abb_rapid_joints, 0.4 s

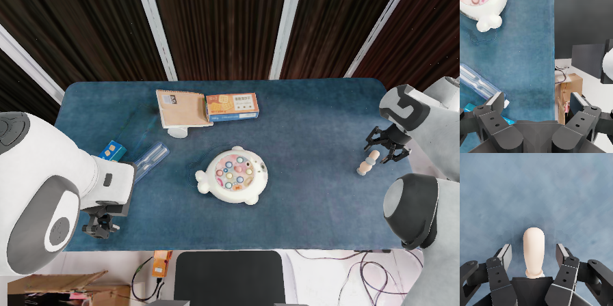R joints -17 51 -12 -81 16 115 -36, 600 -521 31, -19 19 -96, -69 -72 -1, 59. L joints 0 -41 0 -153 1 112 46, 327 256 315, -2 1 -100, -100 1 2, 85. Camera 211 -4 868, 42 2 -91, 3 -100 -1
T_ROB_R: MoveAbsJ [-17.1,50.5,-11.8,-81.3,15.8,115.3,-35.6], vmax, fine, tool0;
T_ROB_R: g_MoveTo 58.5;
T_ROB_L: MoveAbsJ [0.4,-40.5,0.1,-153.2,0.9,111.6,45.8], vmax, fine, tool0;
T_ROB_L: g_MoveTo 85.0;

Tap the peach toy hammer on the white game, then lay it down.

T_ROB_R: MoveAbsJ [-17.0,50.5,-11.8,-81.4,15.7,115.3,-35.6], vmax, fine, tool0;
T_ROB_R: g_MoveTo 18.4;
